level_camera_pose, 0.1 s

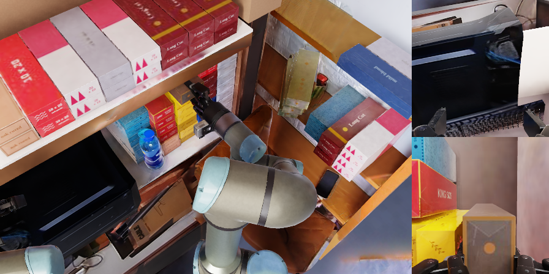R -55 856 749, -63 1 78, -1 -100 1, 47. L -503 812 319, -22 88 42, -90 -2 -43, 87. Camera 1235, 0 84 55, 100 0 0
R486714437437501578499400501047 L374703330478588542410498457087

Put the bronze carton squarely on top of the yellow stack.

R490715439437502578499400501007 L374703330478588542410498457088
